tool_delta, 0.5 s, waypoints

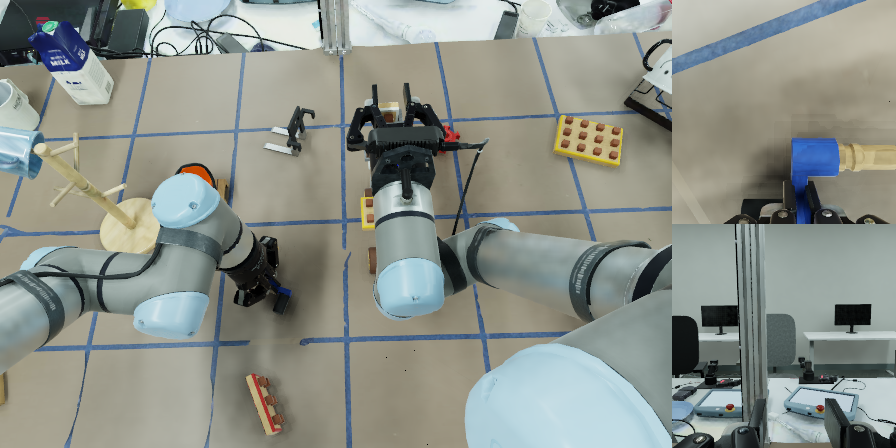R 55 501 440, -3 1 100, 100 0 3, 43. L -157 765 229, 18 98 -7, 32 1 95, 10. Camera 802, -5 91 42, 100 5 0

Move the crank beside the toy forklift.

R500500500500500500499 L500499507501502499491
